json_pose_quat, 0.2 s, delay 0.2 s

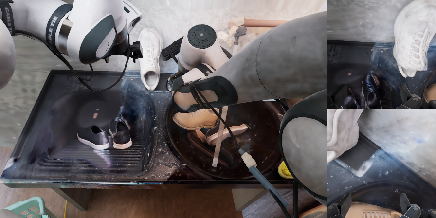R 608 -96 109, 48 0 -88, 50 -82 28, 82. L 569 137 231, 43 3 -90, 4 -100 -1, 89. Camera -2 7 707, 61 -2 -79, -1 -100 2
{"right": {"position": [0.608, -0.096, 0.109], "rotation": [0.076, 0.925, 0.288, 0.237], "gripper": 0.082}, "left": {"position": [0.569, 0.137, 0.231], "rotation": [0.011, -0.976, -0.016, -0.219], "gripper": 0.089}}

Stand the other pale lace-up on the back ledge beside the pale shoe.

{"right": {"position": [0.600, -0.110, 0.078], "rotation": [0.082, 0.874, 0.455, 0.148], "gripper": 0.089}, "left": {"rotation": [0.010, -0.976, -0.016, -0.219]}}
